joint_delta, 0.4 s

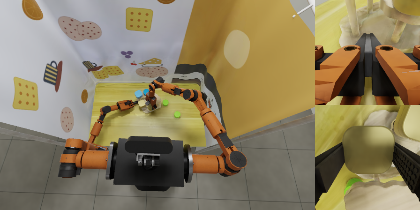R joints -15 112 123 34 -45 52 -88, 459 37 101, -5 5 -100, 73 68 0, 57. L joints -89 -85 104 -90 -54 52 65, 518 164 27, 44 -73 -52, -86 -52 -1, 0. Camera -14 -27 1377, 35 0 -93, 4 -100 1

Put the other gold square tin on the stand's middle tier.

R477501502465497511482515 L499501502500505504494500
